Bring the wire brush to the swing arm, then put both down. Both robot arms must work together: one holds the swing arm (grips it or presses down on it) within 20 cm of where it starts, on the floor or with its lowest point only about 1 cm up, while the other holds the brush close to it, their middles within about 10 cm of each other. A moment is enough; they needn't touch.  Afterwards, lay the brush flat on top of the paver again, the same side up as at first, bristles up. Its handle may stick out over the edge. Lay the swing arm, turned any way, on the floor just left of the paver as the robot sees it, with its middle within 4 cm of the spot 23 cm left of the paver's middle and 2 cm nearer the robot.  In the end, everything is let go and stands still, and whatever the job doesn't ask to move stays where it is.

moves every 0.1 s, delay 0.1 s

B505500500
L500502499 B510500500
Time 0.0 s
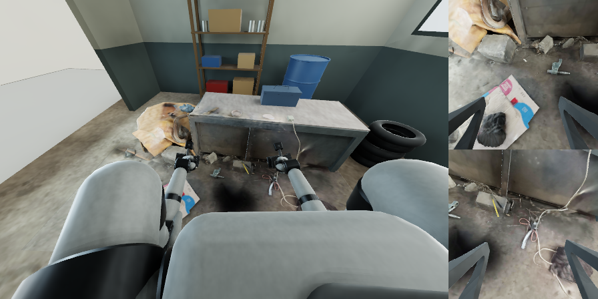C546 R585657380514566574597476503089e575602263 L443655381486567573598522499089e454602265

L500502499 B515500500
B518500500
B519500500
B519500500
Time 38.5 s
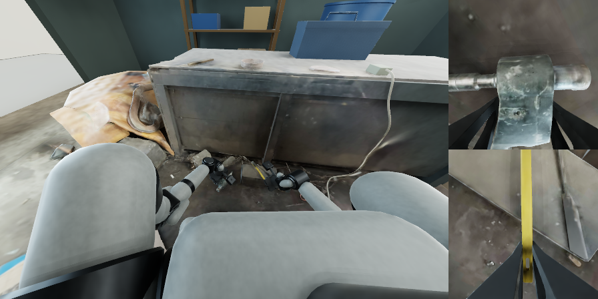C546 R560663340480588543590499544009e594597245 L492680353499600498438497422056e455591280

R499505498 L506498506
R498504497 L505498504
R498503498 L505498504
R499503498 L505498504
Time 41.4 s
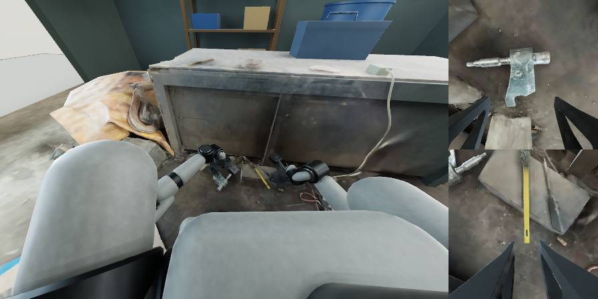C546 R561642333478588541590502544027e599594240 L494653352500600499436499424078e442586278

R502498501
R501498501
R501498501
R501498501
hold
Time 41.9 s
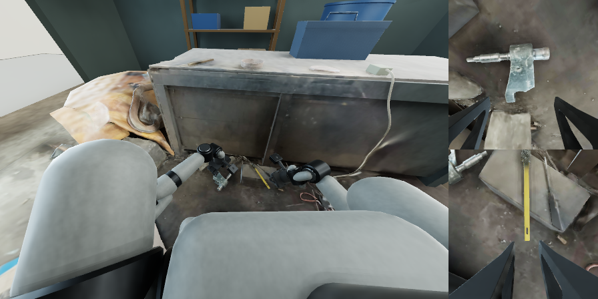C546 R562641333478588542590501544027e600593240 L494652352500600500436500423078e442585278

hold
hold
hold
hold
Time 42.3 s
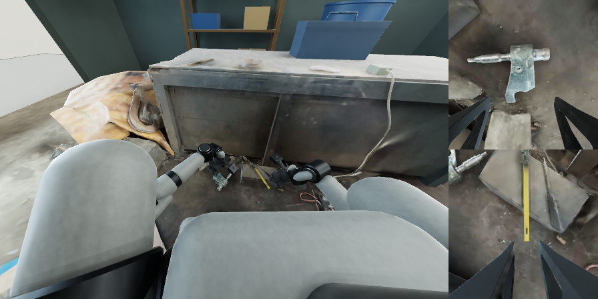C546 R562641333478588542590501544027e600593240 L494652352500600499436500423078e442585278

hold
hold
hold
hold
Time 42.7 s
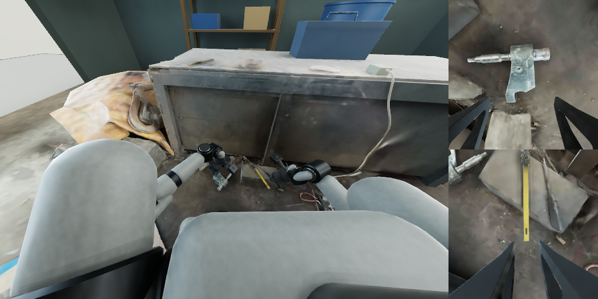C546 R562641333478588542590501544027e600593240 L494652352500600500436500423078e442585278

hold
hold
hold
hold
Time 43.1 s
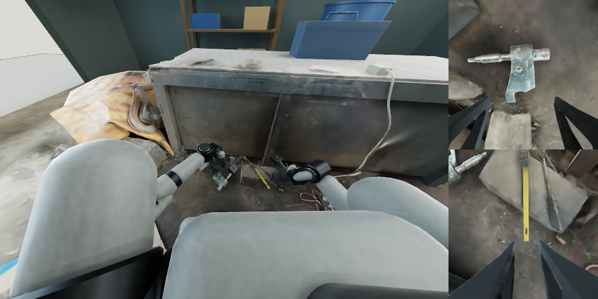C546 R562641333478588542590501544027e600593240 L494652352500600500436500423078e442585278

done
